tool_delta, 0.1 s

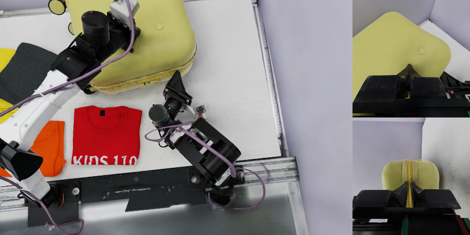R 7 760 301, 49 4 87, -3 100 -3, 9. L -119 631 400, 51 38 77, 83 0 -55, 0. Camera 885, 0 98 20, 100 0 0

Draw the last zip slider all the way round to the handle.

R502504509499500498499 L470499502501489500500
